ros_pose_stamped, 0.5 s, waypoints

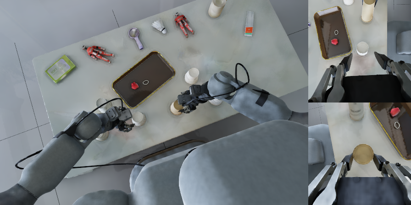R 276 -95 87, 7 41 -91, 98 -17 0, 56. L 283 146 141, 7 -41 -91, -99 -17 0, 65. Camera 121 85 1156, 19 -6 -98, -32 -95 0
right_pose: {position: {x: 0.2758, y: -0.0954, z: 0.0874}, orientation: {x: -0.749, y: -0.628, z: -0.160, w: 0.138}}
right_gripper: {position: 0.0558}
left_pose: {position: {x: 0.2832, y: 0.1456, z: 0.1409}, orientation: {x: 0.746, y: -0.630, z: 0.165, w: 0.139}}
left_gripper: {position: 0.0652}

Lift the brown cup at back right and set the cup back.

right_pose: {position: {x: 0.2607, y: -0.2003, z: 0.1805}, orientation: {x: -0.747, y: -0.630, z: -0.164, w: 0.135}}
right_gripper: {position: 0.0531}
left_pose: {position: {x: 0.2832, y: 0.1455, z: 0.1409}, orientation: {x: 0.746, y: -0.630, z: 0.165, w: 0.138}}
left_gripper: {position: 0.0655}
